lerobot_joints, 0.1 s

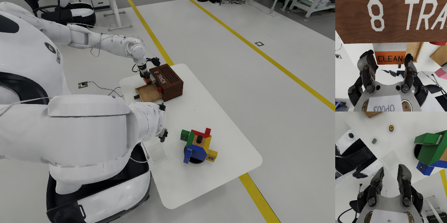R joints 23 -54 -62 -108 11 3 23, 390 -182 187, 18 25 -95, 82 -57 0, 38. L joints 47 -50 -33 -68 22 24 -65, 492 319 106, 17 -1 -98, 9 -100 3, 77. Camera 281 -559 865, 24 57 -78, 92 -39 0
{"right_j1.pos": 23.4, "right_j2.pos": -54.2, "right_j3.pos": -62.1, "right_j4.pos": -107.9, "right_j5.pos": 10.5, "right_j6.pos": 2.6, "right_j7.pos": 23.1, "right_grip.pos": 32, "left_j1.pos": 46.5, "left_j2.pos": -49.6, "left_j3.pos": -32.6, "left_j4.pos": -68.3, "left_j5.pos": 22.5, "left_j6.pos": 24.0, "left_j7.pos": -65.0, "left_grip.pos": 64}

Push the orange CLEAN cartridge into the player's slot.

{"right_j1.pos": 23.4, "right_j2.pos": -54.2, "right_j3.pos": -62.1, "right_j4.pos": -107.9, "right_j5.pos": 10.5, "right_j6.pos": 2.6, "right_j7.pos": 23.1, "right_grip.pos": 32, "left_j1.pos": 45.5, "left_j2.pos": -50.8, "left_j3.pos": -32.4, "left_j4.pos": -66.1, "left_j5.pos": 22.7, "left_j6.pos": 23.2, "left_j7.pos": -65.2, "left_grip.pos": 53}
